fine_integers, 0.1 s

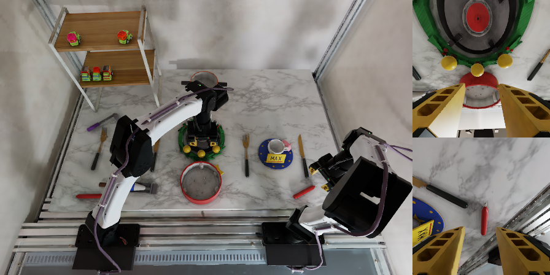R 170 -418 71, -4 11 -99, -89 -46 -2, 47. L 299 -9 104, -12 -4 -99, -2 -100 5, 49. Camera -109 -6 850, 50 -1 -86, -1 -100 1
17011,-41774,7124,-26188,15832,1415,4650,29925,-922,10432,30898,-414,-1873,4892

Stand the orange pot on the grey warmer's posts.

16027,-40893,6284,-25898,15982,2316,4768,29689,-250,9831,31199,-383,-2497,4978
